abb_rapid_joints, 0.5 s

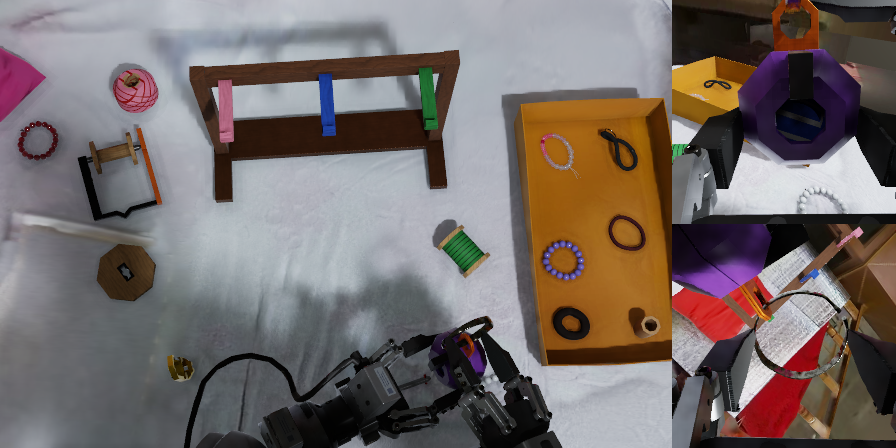R joints -99 49 7 120 -121 -19 3, 347 -92 250, 87 48 -9, -30 68 67, 61. L joints 78 -69 0 -98 -11 -13 28, 342 -89 167, 51 -86 -8, -85 -51 9, 65. Camera 146 40 1229, 32 2 -95, 7 -100 0
T_ROB_R: MoveAbsJ [-99.3,48.6,7.1,119.6,-121.1,-19.0,3.4], vmax, fine, tool0;
T_ROB_R: g_MoveTo 61.2;
T_ROB_L: MoveAbsJ [78.4,-69.0,-0.3,-97.9,-10.7,-13.2,27.7], vmax, fine, tool0;
T_ROB_L: g_MoveTo 64.8;

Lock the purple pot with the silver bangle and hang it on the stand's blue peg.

T_ROB_R: MoveAbsJ [-99.5,49.2,6.5,120.1,-122.2,-19.3,2.9], vmax, fine, tool0;
T_ROB_R: g_MoveTo 20.5;
T_ROB_L: MoveAbsJ [78.3,-69.0,-0.2,-97.9,-10.8,-13.3,27.6], vmax, fine, tool0;
T_ROB_L: g_MoveTo 88.5;
